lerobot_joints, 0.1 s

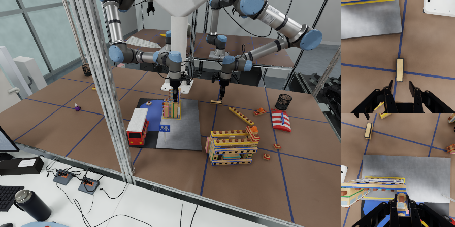R joints 30 -23 72 -97 110 -36, 472 105 161, 1 2 -100, 97 23 1, 31. L joints -12 -71 -126 -118 -98 2, 194 410 67, 0 0 -100, -100 -8 0, 54. Camera 1442 365 842, -75 -23 -62, -29 96 0
{"right_j1.pos": 30.2, "right_j2.pos": -22.6, "right_j3.pos": 72.2, "right_j4.pos": -97.3, "right_j5.pos": 110.2, "right_j6.pos": -36.1, "right_grip.pos": 35, "left_j1.pos": -12.3, "left_j2.pos": -70.9, "left_j3.pos": -126.3, "left_j4.pos": -118.4, "left_j5.pos": -98.1, "left_j6.pos": 1.6, "left_grip.pos": 62}

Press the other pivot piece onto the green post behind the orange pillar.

{"right_j1.pos": 30.1, "right_j2.pos": -22.8, "right_j3.pos": 72.0, "right_j4.pos": -97.0, "right_j5.pos": 110.1, "right_j6.pos": -36.0, "right_grip.pos": 0, "left_j1.pos": -12.3, "left_j2.pos": -70.9, "left_j3.pos": -126.3, "left_j4.pos": -118.4, "left_j5.pos": -98.1, "left_j6.pos": 1.6, "left_grip.pos": 61}
